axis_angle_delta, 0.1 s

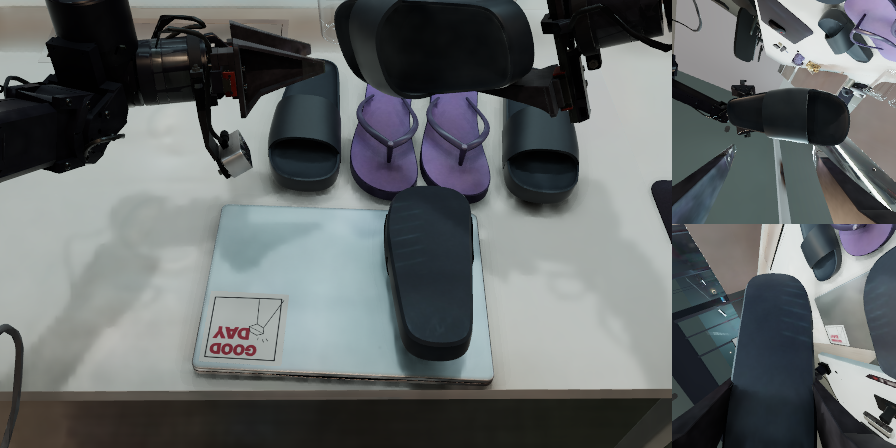R 348 -106 326, 24 86 -46, -45 -32 -83, 71. L 377 37 286, 16 -99 -2, 87 16 -47, 87. Camera -119 12 674, 62 -1 -79, 0 -100 1

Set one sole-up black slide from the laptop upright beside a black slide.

right position: -0.4 0.5 1.5; rotation: 0.71 -0.47 0.53 3.8; gripper: 3.1
left position: 0.2 0.0 0.2; rotation: -0.10 -0.73 0.68 0.7; gripper: 8.8
